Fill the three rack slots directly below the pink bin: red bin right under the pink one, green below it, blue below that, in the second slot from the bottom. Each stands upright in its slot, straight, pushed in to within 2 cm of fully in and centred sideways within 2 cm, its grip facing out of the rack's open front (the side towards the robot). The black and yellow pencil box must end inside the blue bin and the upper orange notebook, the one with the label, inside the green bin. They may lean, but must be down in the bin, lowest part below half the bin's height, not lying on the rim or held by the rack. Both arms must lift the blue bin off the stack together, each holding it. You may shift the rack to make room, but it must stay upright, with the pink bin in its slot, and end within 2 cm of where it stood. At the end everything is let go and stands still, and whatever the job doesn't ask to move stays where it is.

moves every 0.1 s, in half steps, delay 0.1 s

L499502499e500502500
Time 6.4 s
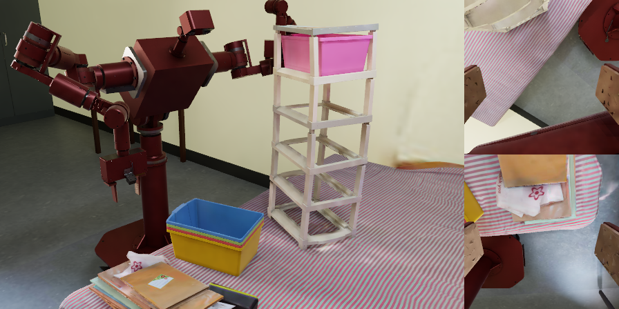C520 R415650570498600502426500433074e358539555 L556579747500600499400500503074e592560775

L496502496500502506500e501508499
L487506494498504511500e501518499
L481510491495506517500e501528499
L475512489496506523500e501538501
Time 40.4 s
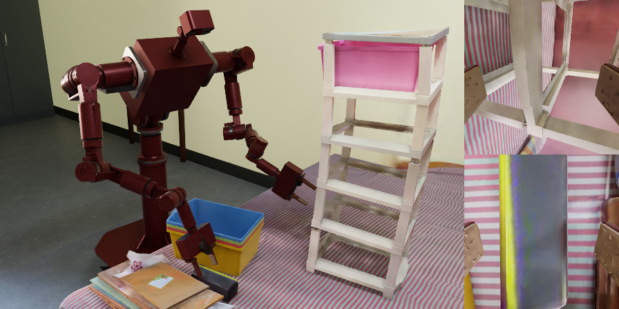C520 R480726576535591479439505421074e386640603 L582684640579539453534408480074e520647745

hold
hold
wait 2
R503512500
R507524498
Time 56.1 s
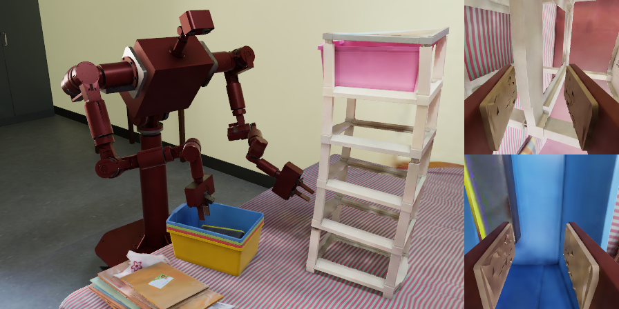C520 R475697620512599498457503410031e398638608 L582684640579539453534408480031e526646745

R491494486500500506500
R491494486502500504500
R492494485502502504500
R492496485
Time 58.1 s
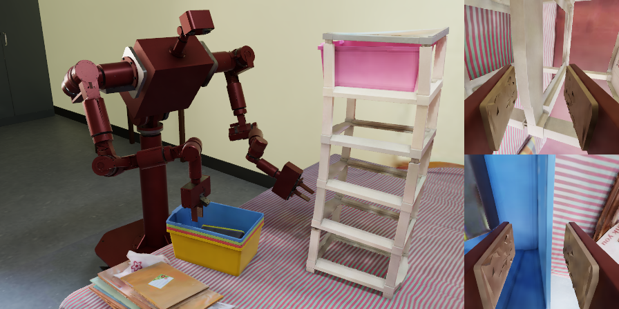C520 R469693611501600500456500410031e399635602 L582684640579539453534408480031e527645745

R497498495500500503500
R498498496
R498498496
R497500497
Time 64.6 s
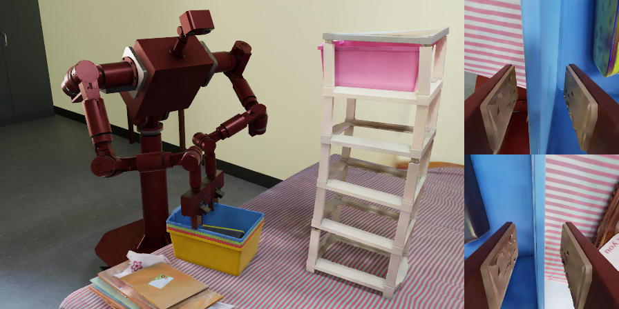C520 R468701608500600500455500410027e398636602 L482710662505599510457511410030e531613698

R499522499 L501528501
R500516500 L500520503
R500504500500500500473 L499506501500502500479
R500498500500500500473 L500498500500502500479
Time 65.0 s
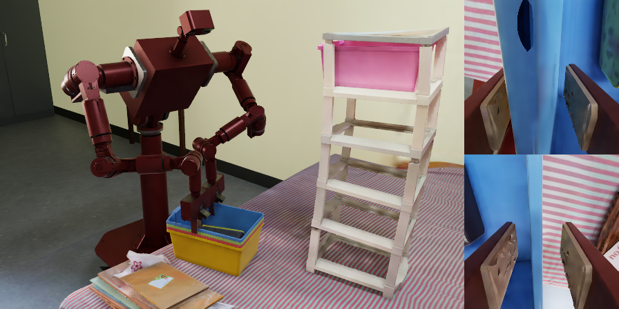C520 R468705608500600500455500410017e397636603 L482714662505599510457511410023e529615699

R501498499500500500494 L500496500500500500493e503510508
R500496500500500500494 L501496501500500500493e502510510
R504486498499500501493 L503486500500500500493
R508476497 L508476497
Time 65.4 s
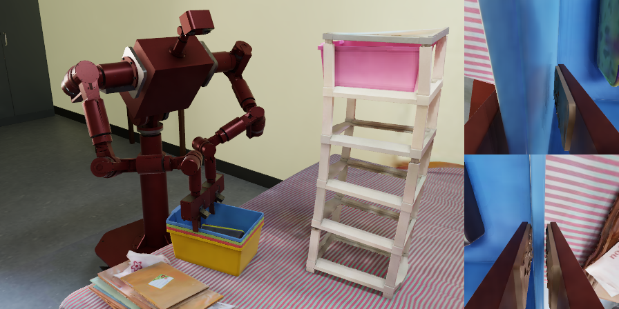C520 R468704608500600500456500410008e398636603 L482713662505599509456511411017e530615700

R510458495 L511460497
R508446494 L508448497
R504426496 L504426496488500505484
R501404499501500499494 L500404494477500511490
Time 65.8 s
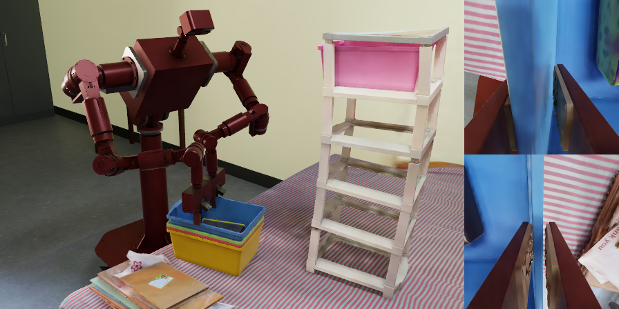C520 R469694608499600500456499410004e401634601 L483703661504600508456509411008e535612699

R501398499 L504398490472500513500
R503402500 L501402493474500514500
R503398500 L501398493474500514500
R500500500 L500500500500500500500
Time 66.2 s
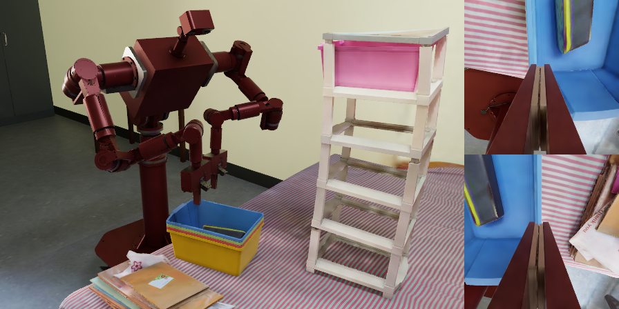C520 R469673608499600500456500410000e405629597 L483682660494599489457487411000e549607703

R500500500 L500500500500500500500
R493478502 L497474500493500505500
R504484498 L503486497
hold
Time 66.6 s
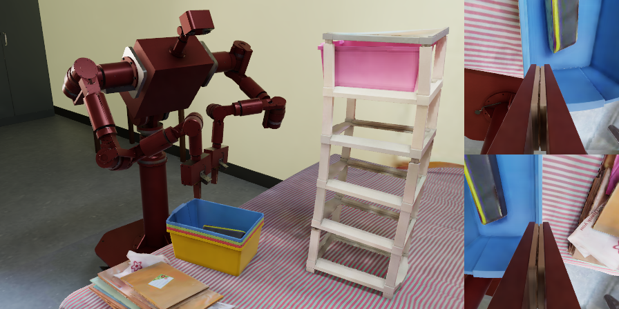C520 R470670607500600500456500410000e407628596 L483678659492599485457483411000e552606704

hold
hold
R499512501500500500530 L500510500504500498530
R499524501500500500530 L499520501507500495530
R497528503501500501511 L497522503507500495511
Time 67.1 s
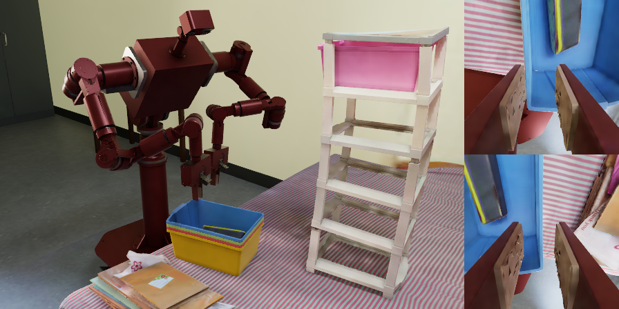C520 R470671608500600500456500410025e406628596 L483680659493599487457486411024e551606704

R497528500 L497522503508500497500
R497528500 L497522503508500497500
R499522501 L497518503505500497500
R499522501 L499518501505500497500
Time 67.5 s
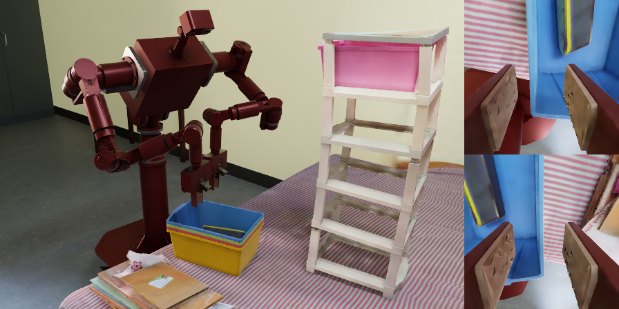C520 R469677608499600501456501410030e404630597 L483685660496600493457492410030e547607701

R497526500 L497520500508500497500
R497528500 L496522502508500497500
R499524501 L497520503507500495500
R499522501 L497518503505500497500
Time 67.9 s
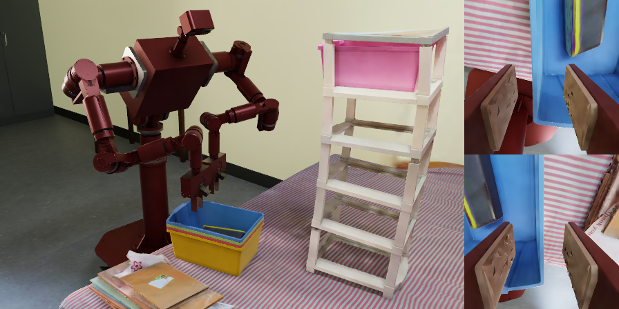C520 R469682608500600501456501410030e403631598 L483689660499600498457498410030e544607700

R499520501 L496516502504500498500
R499516499 L499512501504500498500
R499514499499502499500 L499510501504502498500
R499514501 L499512501505500497500
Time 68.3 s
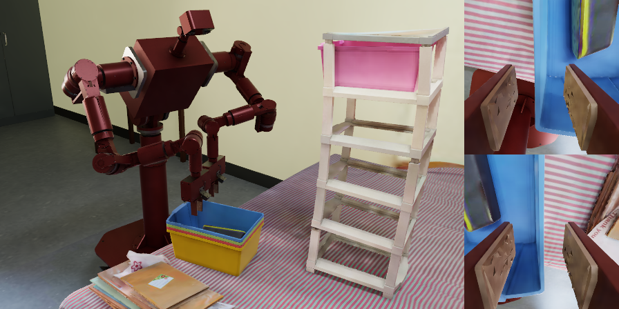C520 R469686608500600501455500410030e401632599 L483692660501600501457502410030e541608699

R499514501 L499512501
R500512500 L497510500503500500500
R500512500 L497508500504502498500
R500510500 L499508501
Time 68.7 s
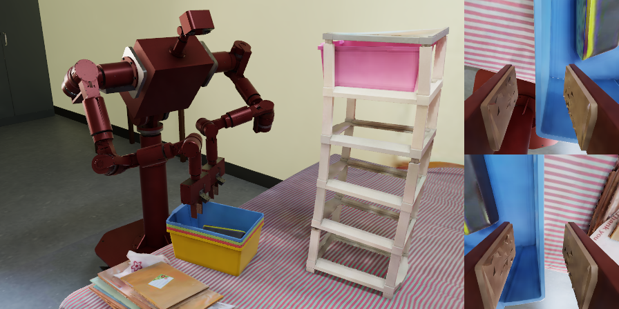C520 R469689608500600500455500411030e400633600 L482694661502600504457505410030e539609698

R500508500 L499508501e492510503
R500508500 L500506500503500500500
R500508500 L500506500
R497508500 L497506500
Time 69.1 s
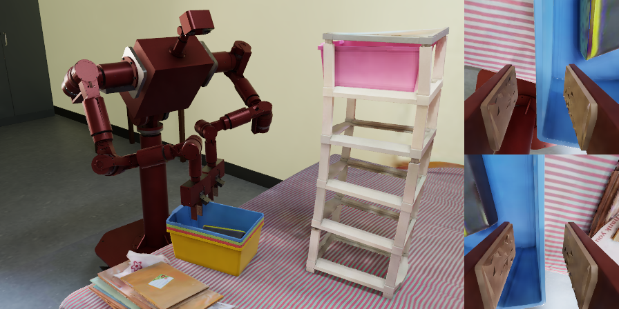C520 R469691609500600500455500411030e400634600 L482696661503600506456507410030e537610698

R499506501 L499504501501500499500
R500506500 L500504500
R500504500 L500504500
R500504500 L499504501501500499500
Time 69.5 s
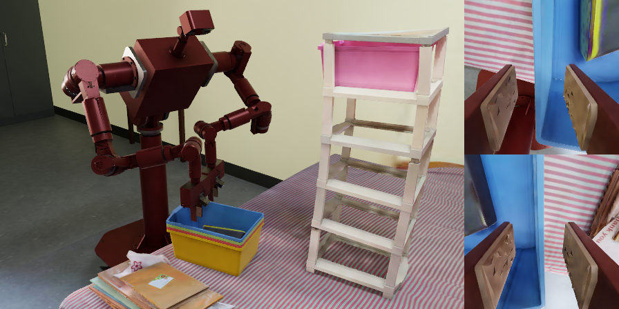C520 R468692609500600500455500411030e399634600 L482697661504600507457508410030e536610698

R500506500 L500504500
R500506500 L500504500503500500500
R500504500 L499504501
R500504500 L497504500
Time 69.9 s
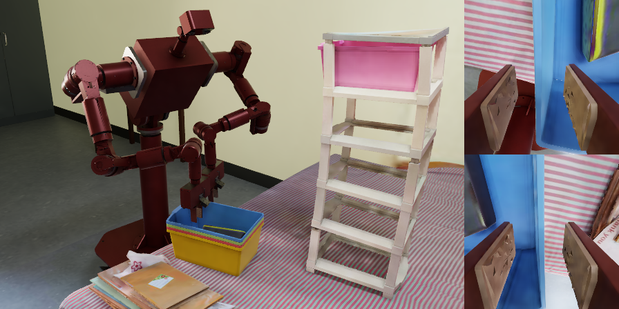C520 R468693609500600500455500411030e399634600 L482698661504600508457509410030e535610698

R500506500 Le492510503
R500504500 L500504500501500499500e490512505
R500504500 L499506501
hold
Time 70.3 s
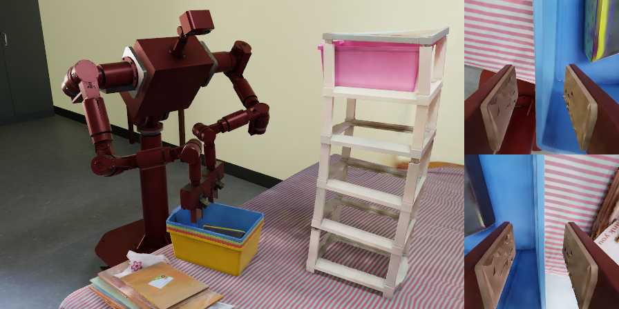C520 R468694609500600500455500411030e399634601 L482699661505599509457510410030e534611698

hold
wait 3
R500510500 L501512501
R499518499 L501524501
R499520499 L501528501
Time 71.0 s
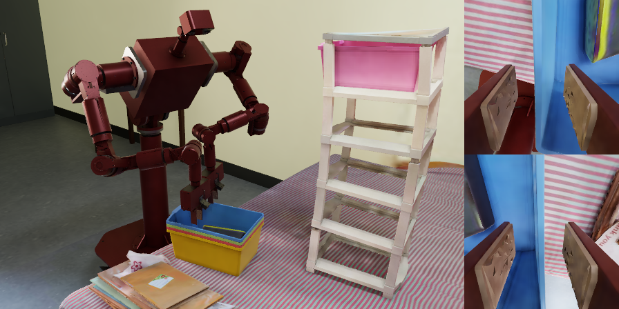C520 R468695609500600500455500411030e399635601 L482700661505599509457511410030e533612698

R500518500 L500528503
R500516500 L500526503
R500512500 L501518501
R500512500 L501516501
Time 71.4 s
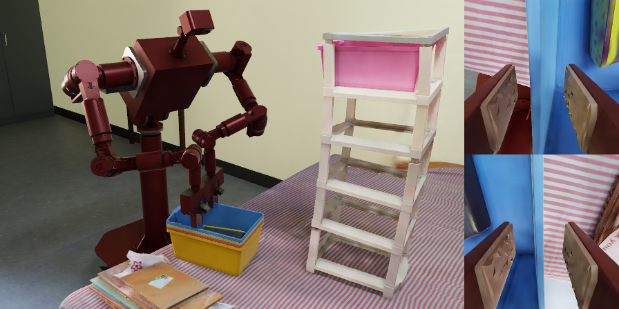C520 R468699608500600500455500411030e398635602 L482706662505599509457511410030e531615699

R500512500 L501518501
R500512500 L500518503
R500510500 L500516503
R500510500 L500514500
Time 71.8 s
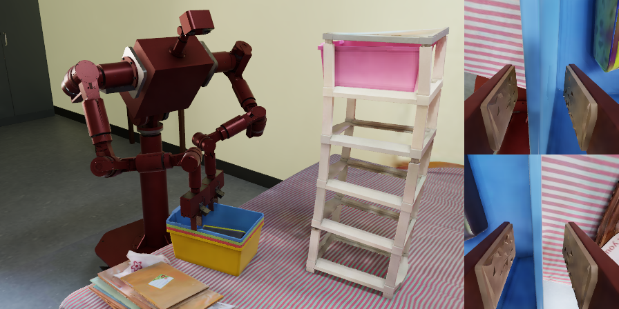C520 R468702608500600500455500411030e398636602 L482709662505599509457511410030e531616700

R500508500 L500512500
R500508500 L500512500
R500508500 L500512500
R500506500 L499510501e492512509
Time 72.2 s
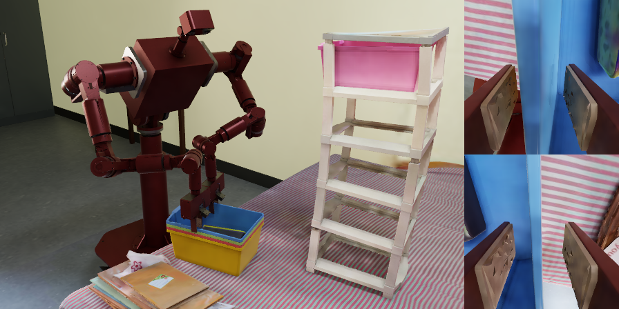C520 R468703608500600500455500411030e397636602 L483712662505599510457511410030e530617701

R500506500 L500508503e492512509
R500506500 L500508503
R500504500499498501500 L500506500
L500504500
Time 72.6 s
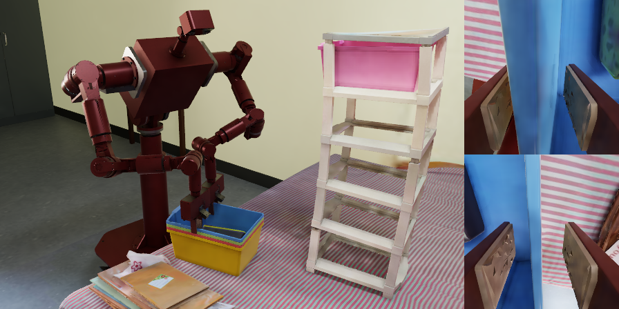C520 R468705608500600500455500411030e397636603 L482714662505599509457511410030e529619702

R500500500500500500470 L500500500501500499480
R500498500500500500470 L500498500501500499480
R500496500500500500494 L499496499500500500492
R500496500500500500494 L501498501500500500493
